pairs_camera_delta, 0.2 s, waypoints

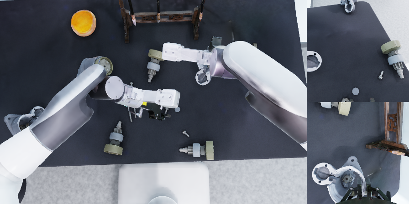R 173 -156 747, 3 -31 95, 10 -94 -32, 9. L 44 22 806, 66 23 71, -17 97 -16, 35. Camera 868, -4 -16 -99

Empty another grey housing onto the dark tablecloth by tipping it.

R: position x=+15 y=-11 z=+6 rotation rx=-1.9 ry=+7.4 rz=-0.8 grip=-9 | L: position x=-1 y=-1 z=+0 rotation rx=+0.1 ry=-0.1 rz=+0.0
